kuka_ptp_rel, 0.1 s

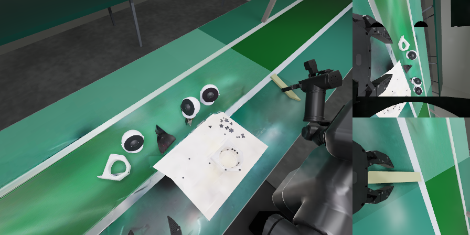R joints -2 -15 -56 -107 61 66 88, 264 -672 10, 47 -18 -86, -37 -93 -1, 71. L joints 36 26 80 -146 27 66 -74, 268 442 236, 74 -35 -58, -40 -91 3, 108. Camera 232 367 807, 39 -35 -85, -67 -75 0

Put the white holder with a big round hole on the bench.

R: PTP_REL {A1 0.17, A2 -0.45, A3 0.32, A4 -0.49, A5 0.72, A6 0.83, A7 1.02}
R: GRIP(71.6)
